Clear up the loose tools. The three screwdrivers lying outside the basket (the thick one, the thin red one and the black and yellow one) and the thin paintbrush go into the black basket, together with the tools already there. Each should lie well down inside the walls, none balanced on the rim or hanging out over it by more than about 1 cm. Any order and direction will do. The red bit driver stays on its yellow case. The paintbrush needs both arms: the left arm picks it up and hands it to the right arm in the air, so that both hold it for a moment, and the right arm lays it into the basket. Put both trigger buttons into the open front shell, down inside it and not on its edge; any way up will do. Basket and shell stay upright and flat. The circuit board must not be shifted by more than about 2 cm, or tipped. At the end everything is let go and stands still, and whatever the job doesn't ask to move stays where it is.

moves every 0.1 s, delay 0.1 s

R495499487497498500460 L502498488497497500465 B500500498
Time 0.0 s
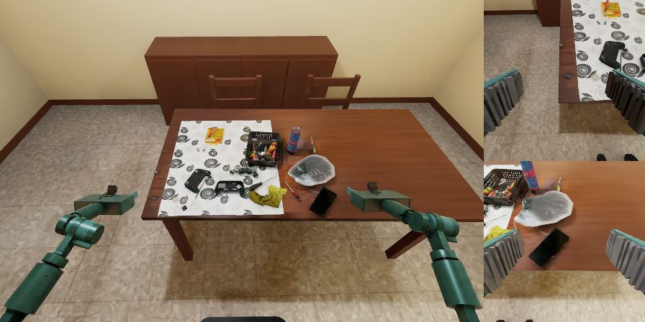C549 R616689380500565576600500501080e620642252 L386691377500567574600501499080e384641250 E500548

R489497475494496500460 L500500474493494500466
R483497457489494499465 L504500455488491500475
R478496444485492499477 L506497442484488499486
R475495439484491498488 L507497436483487498495
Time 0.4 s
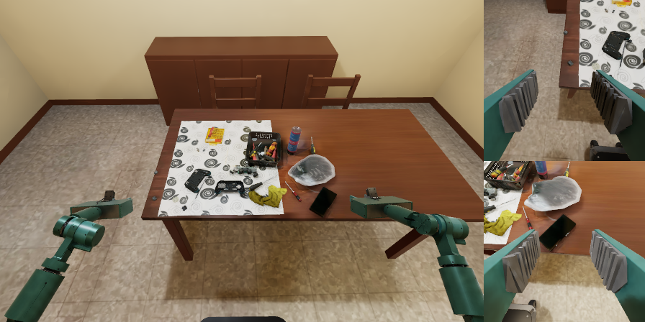C549 R610688367495574567600500508044e621642248 L388689365493576565600500510050e389642246 E500548

R475495439484490498495 L507496436483487498500
R475495438484490497500 L508496435483486497500
R475495438485491497500 L508496436484486496500e512498488
R475496439484490497500 L508496436484487495500e504488484
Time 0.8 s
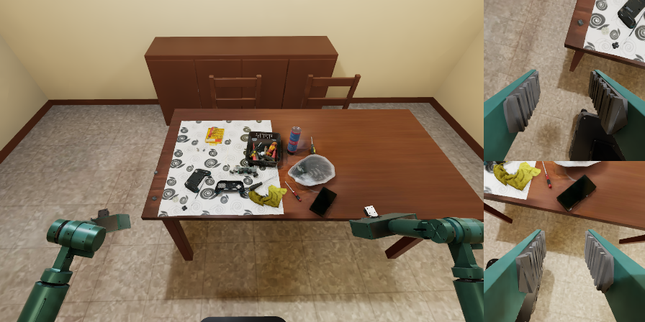C549 R601686344490587549598500520037e623641242 L392686341488588545596500527047e400642241 E500548

R485497464491494498500 L503498462490493497500
R487492464493494496500e647409610 L502495462490492497500
R478493446488492495500e643398654 L506494444487488494500e502495487
R492499417480488489500e602400658 L508494435485486493500e499498483
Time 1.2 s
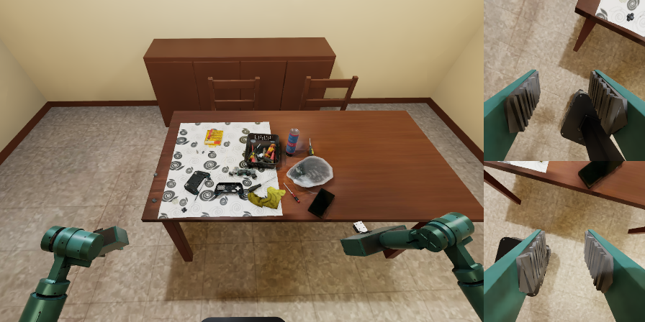C549 R584687325485592535595504529036e636636249 L394689318490596525591499542047e400641234 E500548

R511503400476489484500e548423625 L506495437485488493500
R518502401477490482500e506454587 L507495441487488492500
R514498430484492485500e487481550 L505497457491491494500
R497495468493494494500 L502498471493494496500e487499489
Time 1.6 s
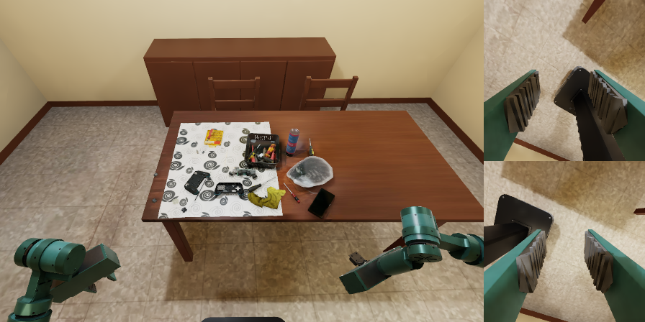C549 R580687295496600509591500542036e653617285 L398686293498600505582499558046e402640228 E500548

R492497488497498499500 L500500485496497499500e483501495
R496499495 L496501494
R498500498 L497501498
L496501498
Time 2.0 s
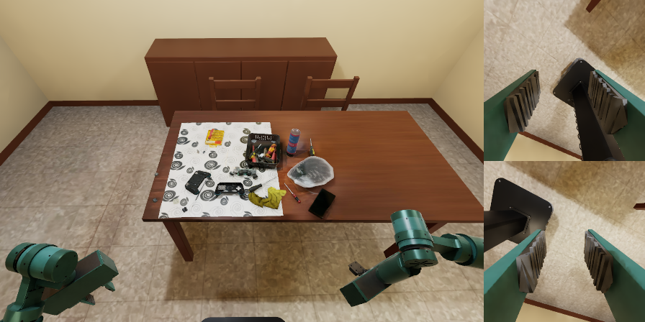C549 R579686290499600505589499545036e649618289 L399685288501600500579499561046e399640226 E500548

L496501498
L497501498
L498501499
hold
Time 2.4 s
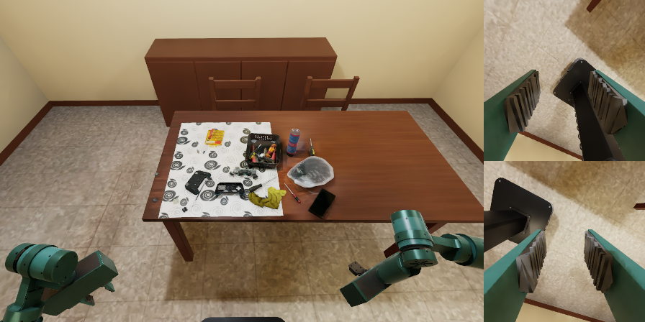C549 R579686290499600505589499545036e649618289 L399686288501600500579499561046e399640226 E500548

hold
B505500500
B510501500
B515501500
B518502500
B519502500
B519502500
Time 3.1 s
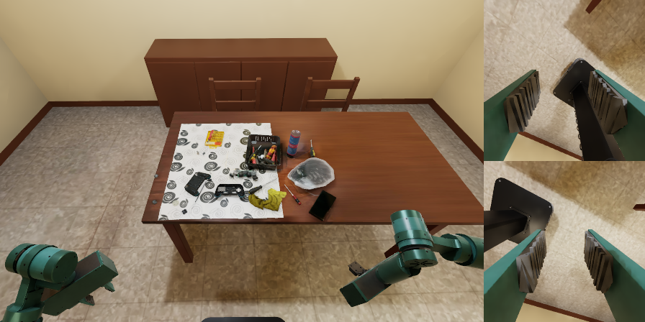C549 R579687289499600505589499546036e649618289 L400686285501600500579499562046e400640223 E500548

B519502500
B519502500
B518502500
B518502500
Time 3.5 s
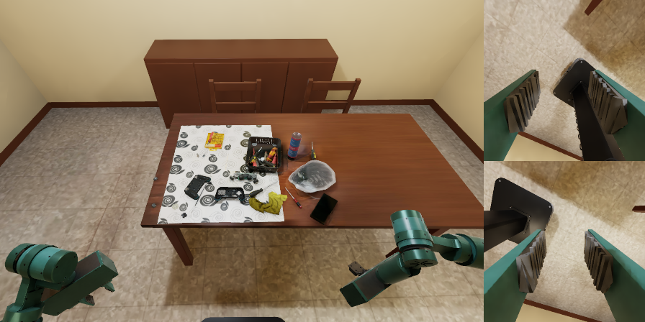C550 R579686289499600505589499546036e648618289 L399686286501600500579499562046e399640224 E500548

B518502500
B519503500
B519503500
B519503500
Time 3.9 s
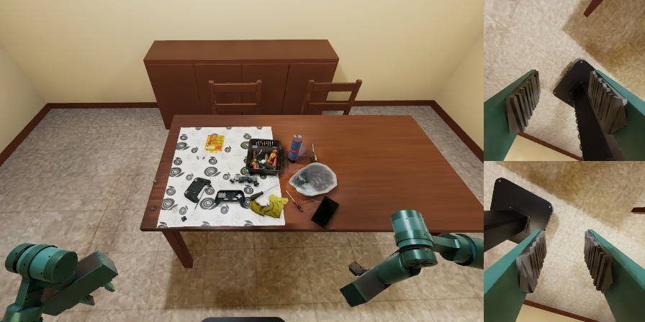C549 R582690288499600505589499546036e652622288 L402689284501600500579499562046e403643222 E500548

B519502500
B519502500
B518502500
B518502500
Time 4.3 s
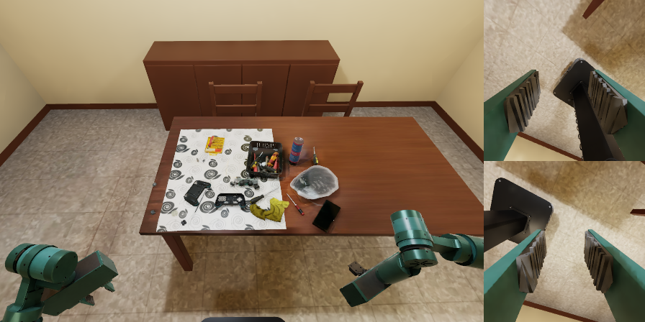C549 R579689294499600505589499546036e649621294 L399689290501600500579499562046e400643228 E500548

B518502500
B519502500
B519502500
B519503500
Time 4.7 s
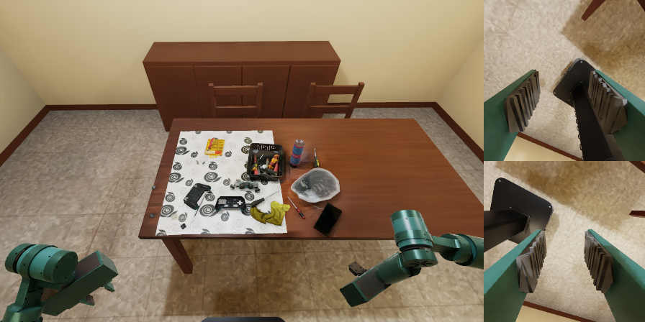C549 R581686289499600505589499546036e651617289 L401685285501600500579499562046e402639223 E500548

B519503500
B519503500
B519502500
B519502500
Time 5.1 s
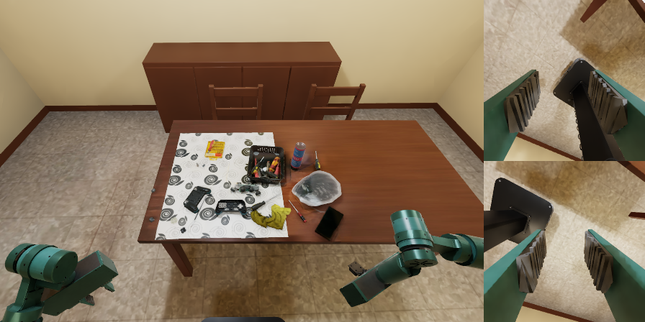C549 R582685290499600505589499545036e652616289 L402684287501600500579499561046e403638225 E500548

B518502500
B518502500
B518502500
B518502500
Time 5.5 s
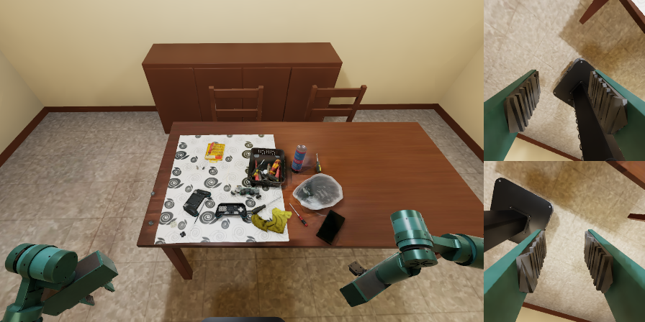C549 R580688292499600505589499546036e650620293 L401688288501600500578499562046e402642225 E500548

B519502500
B519502500
B519503500
B519503500
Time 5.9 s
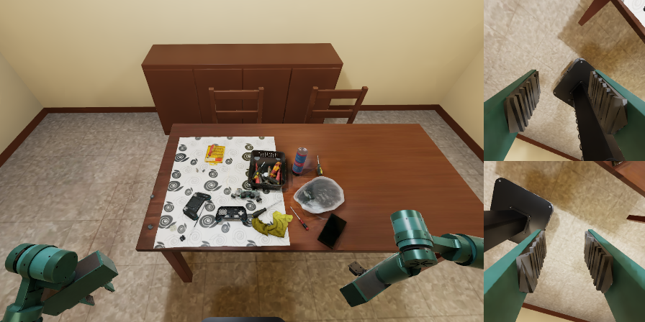C548 R576684290499600505589499545036e646616290 L397684288501600500579499561046e397638226 E500548

B519503500
B519502500
B519502500
B518502500
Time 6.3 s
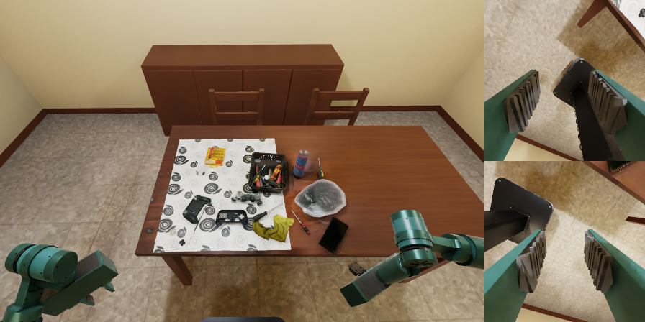C549 R582687291499600505589499546036e652619291 L403687286501600500578499562046e404641224 E500548

B518502500
B518502500
B519502500
B519502500
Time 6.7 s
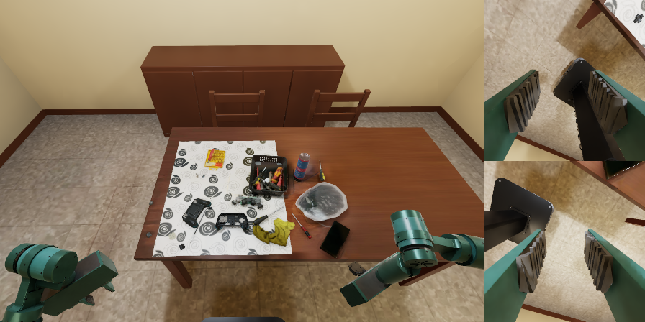C549 R580688290499600505589499546036e649620290 L400688286501600500579499562046e401642223 E500548

B519503500
B519503500
B518503500
B518502500
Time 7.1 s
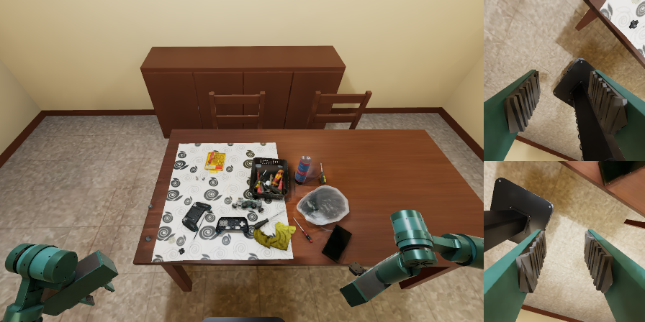C550 R578688289499600505589499546036e648620289 L398687285501600500579499562046e399641223 E500548

B518502500
B519502500
B519502500
B519502500
